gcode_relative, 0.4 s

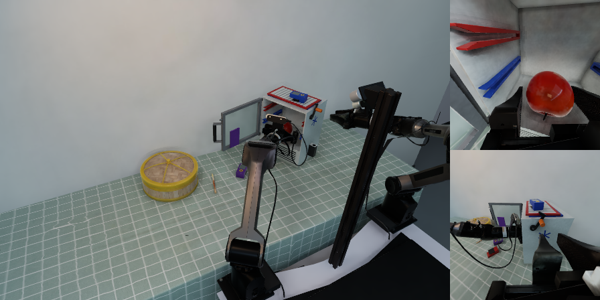R 299 -253 268, 92 35 -19, 35 -94 1, 29. L 485 -173 125, 55 -81 -20, -82 -57 0, 94. Camera -441 580 841, 73 -37 -58, -45 -89 0

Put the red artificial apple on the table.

T1 G91 G1 X0.0 Y0.0 Z0.0 A0.0 B0.0 C0.0 S29.6
T2 G91 G1 X-1.2 Y-1.3 Z-0.8 A0.2 B0.1 C-0.1 S82.7
